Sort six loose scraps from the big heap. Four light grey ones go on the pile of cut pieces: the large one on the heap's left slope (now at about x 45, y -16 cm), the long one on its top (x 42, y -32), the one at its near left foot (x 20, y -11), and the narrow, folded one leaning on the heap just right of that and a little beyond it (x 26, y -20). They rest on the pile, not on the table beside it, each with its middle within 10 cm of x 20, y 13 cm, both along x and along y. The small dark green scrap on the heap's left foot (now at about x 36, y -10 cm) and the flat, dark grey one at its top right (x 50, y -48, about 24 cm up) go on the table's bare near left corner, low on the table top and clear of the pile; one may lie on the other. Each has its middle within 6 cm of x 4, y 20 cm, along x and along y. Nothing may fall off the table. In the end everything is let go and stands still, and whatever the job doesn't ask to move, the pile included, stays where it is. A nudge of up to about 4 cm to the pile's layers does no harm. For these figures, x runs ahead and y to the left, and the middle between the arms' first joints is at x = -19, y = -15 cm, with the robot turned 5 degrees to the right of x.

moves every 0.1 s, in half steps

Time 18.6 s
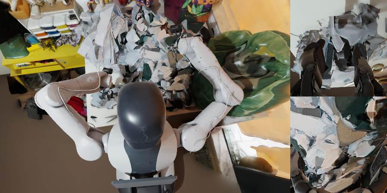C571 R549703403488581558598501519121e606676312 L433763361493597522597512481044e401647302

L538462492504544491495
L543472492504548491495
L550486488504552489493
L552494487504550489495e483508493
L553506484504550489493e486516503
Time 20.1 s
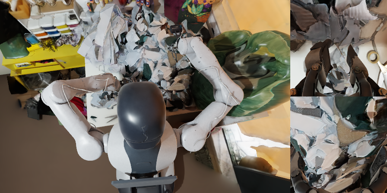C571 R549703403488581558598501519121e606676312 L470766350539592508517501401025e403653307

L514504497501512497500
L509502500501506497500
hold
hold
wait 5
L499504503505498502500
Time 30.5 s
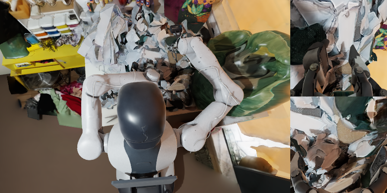C571 R549703403488581558598501519121e606676312 L507728393496558582528422556032e441662321

L524498517504490500500
L507498510
hold
hold
hold
L496510509500502500500
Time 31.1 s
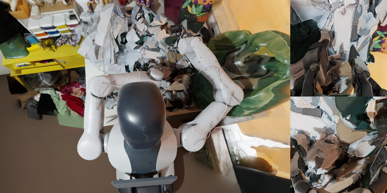C571 R549703403488581558598501519121e606676312 L509728395494557582526421556032e446663320

L496518518500506500500
L490532534501510502500
L483540547501510502500
L480538548500506500500
L483532542500504500500
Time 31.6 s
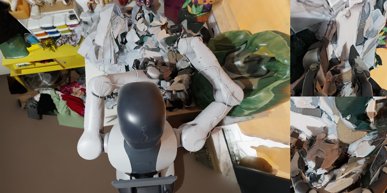C571 R549703403488581558598501519121e606676312 L509736402500556583531421554032e445667322

L489526539
L489524537
L496518527
L498514519
L501506511501500502468
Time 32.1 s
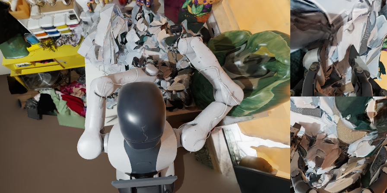C571 R549703403488581558598501519121e606676312 L507740410501556583531421553026e446672323

L500502504501500502468
L499504498498502501480
L499506498498502501486
L499506498498502501487
L499506498498500501488
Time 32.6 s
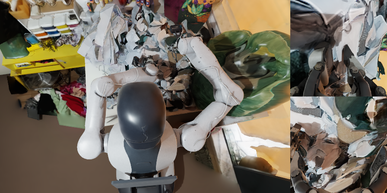C571 R549703403488581558598501519121e606676312 L507740411500555583532421552013e446671323

L499506498
L499506498
L498506496
L498506496
L499506498
L499506498
L499506498
L498506496
L501494493
L504482489
L501464479497504499490
L496450475497506499490
L479438468497510499490
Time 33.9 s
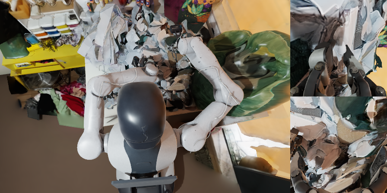C571 R549703403488581558598501519121e606676312 L508734405503558582534423553012e441665321

L472436458496514497490
L445436445492522497490
L427438432490528498490
L401452433492528497490
L392472434492530497490
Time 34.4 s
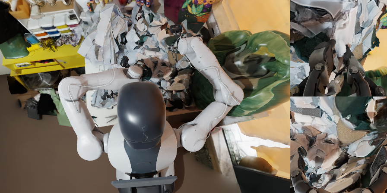C571 R549703403488581558598501519121e606676312 L492722389523564573545426550012e414652311

L378494436491528500490
L379502438490526498490
L380508440490524498490
L378508441490524498490
L380510440490526498490
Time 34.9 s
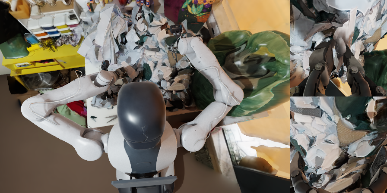C571 R549703403488581558598501519121e606676312 L464724373541571558559431542012e382656288

L379512443489526496490
L382518443489524496490
L383520445489524496490
L384522444491524496490
L383524445492522497490
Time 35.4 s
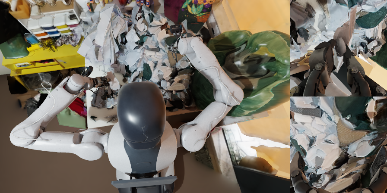C571 R549703403488581558598501519121e606676312 L436730357554575537569435532012e366673263

L388528447492524497490
L391528452491524496490
L404538466492520497490
L418546475492518497490
L441554485493514499490
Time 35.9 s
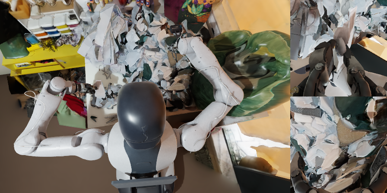C571 R549703403488581558598501519121e606676312 L413739347562576520573435521012e364683255

L453558497494508501490
L468554498494504501490
L469552500
L473548500
L475548499
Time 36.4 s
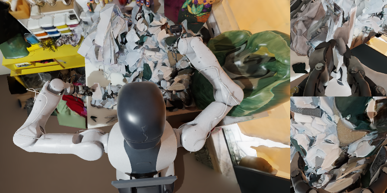C571 R549703403488581558598501519121e606676312 L405752348562576517574435520012e365678260

L481538498498500501521
L486528498498500501521
L493512499500500500517
L497506499
hold
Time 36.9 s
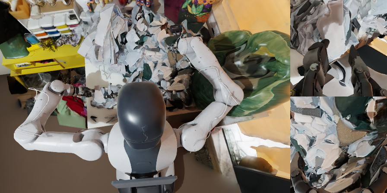C571 R549703403488581558598501519121e606676312 L403756347562577516574436520031e365677263

hold
hold
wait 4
L493488499
L486476498
L482454505504502504500
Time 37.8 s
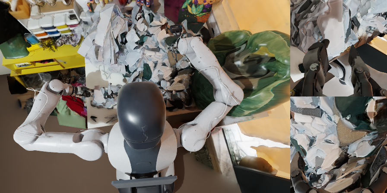C571 R549703403488581558598501519121e606676312 L401753347562577515575437520031e365677262

L484440508511504508500
L505426522521510514500
L522422529529514521500
L548430536536520527500
L566446538540522529500
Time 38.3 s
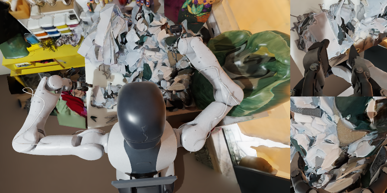C571 R549703403488581558598501519121e606676312 L406738353548583526587450499031e365678257

L582466537538524530500
L591478537537524533500
L594490535537524533500
L599498533537524533500
L599502533535524534500
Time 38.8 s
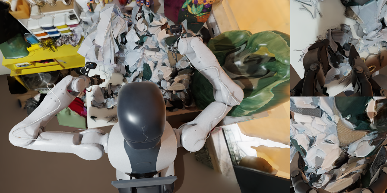C571 R549703403488581558598501519121e606676312 L428734363531582548594482470031e369668266

L601504532534526536500
L599508533534524536500
L600510534535526534500
L599516537535526534500
L596520539535524534500
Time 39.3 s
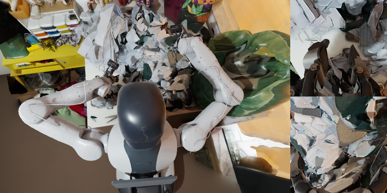C571 R549703403488581558598501519121e606676312 L452735374518570569585524453031e384653289

L593526538532524533500e584496603
L588528541531524531500e586510595
L575526538526520525500
L566524534522516522500
L551516530521512519505
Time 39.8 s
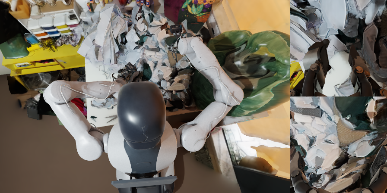C571 R549703403488581558598501519121e606676312 L470741384515555582567556451032e404654309

L545514522516512514505
L528510515512508510500
L517508512508504507500
L507502505
hold
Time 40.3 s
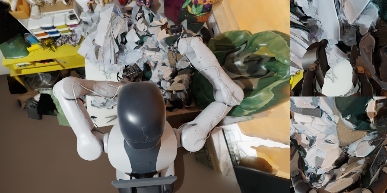C571 R549703403488581558598501519121e606676312 L476743386516549586561563452036e412656314

hold
hold
L504504512
L506510521500496500500
L514520536500492500500
L519526546500490500500
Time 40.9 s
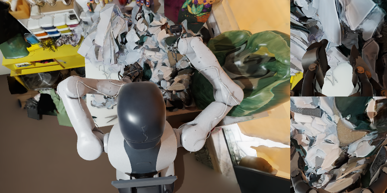C571 R549703403488581558598501519121e606676312 L477746392512549586562564455036e416659317

L516528546500492500500
L514524540499494498500
L510522533
L507520532
L506516526
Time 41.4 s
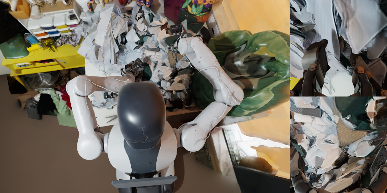C571 R549703403488581558598501519121e606676312 L480751401510549587564564457036e421665321

L504510521
L505506509500500500464
L502502504500500500464
L502500499500500500477
L502502499500500500489
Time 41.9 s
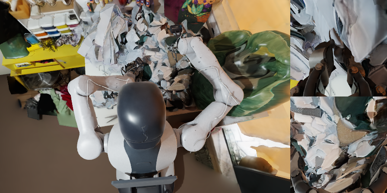C571 R549703403488581558598501519121e606676312 L480752404509549587564564457012e422667321

L502502499500500500489
L502502499500500500489
L502500499
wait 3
L495488498
L490474498
L479456495501504502490
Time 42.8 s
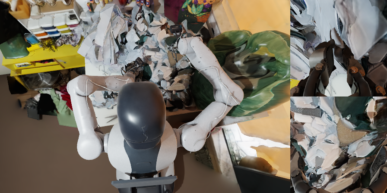C571 R549703403488581558598501519121e606676312 L480751403510549586564564457011e422666321

L468444494500506504490
L456438484500512509490
L452432477500518513490
L434430455499528521490
L422426439501536524490
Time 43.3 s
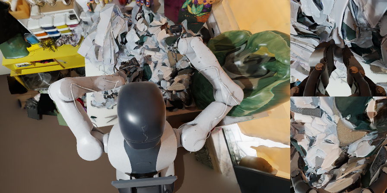C571 R549703403488581558598501519121e606676312 L470736394521553582544570444011e411648307

L405442423500538527490
L400456414498540528490
L398474408498540528490e427458378
L399478408500540527490e433472377
L401496407499540525490
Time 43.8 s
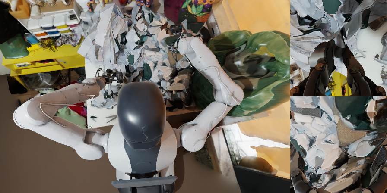C571 R549703403488581558598501519121e606676312 L450730372536562570503574433011e396635282

L403506410499540525490
L403534415497538526490
L408552421497538526490
L416562428497534524490e481510480
L425560437497532521490e482512491
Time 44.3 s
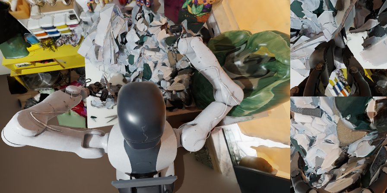C571 R549703403488581558598501519121e606676312 L425741348544574551456567441011e392633268

L442550447499526516490
L449548452497520515490
L460542460497514508490
L463536467498508505490
L467532470
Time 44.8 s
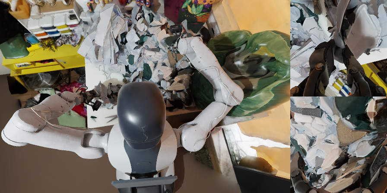C571 R549703403488581558598501519121e606676312 L414751338543579544441561448011e390634269

L471532470
L477526476499498498524
L484520481499498498524
L494510492499498498519
L498504496
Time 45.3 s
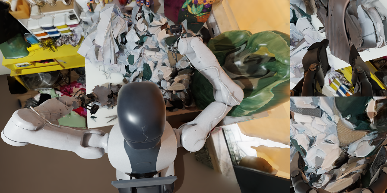C571 R549703403488581558598501519121e606676312 L410755334543579544441561448033e388636269

Le491506491
Le491506491
hold
hold
R497502504500496496500 L496490496
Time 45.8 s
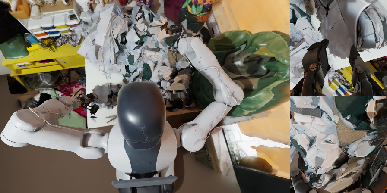C571 R549703403488581558598501519121e606676312 L410755333543579544441561447033e387637269

R494506505499494489500 L489480492
R489512510498490479487 L477464489
R485516514497484472487 L467452488
R477522521497478463478e453456522 L450442503
R475526526496476457485e441450525 L438440516
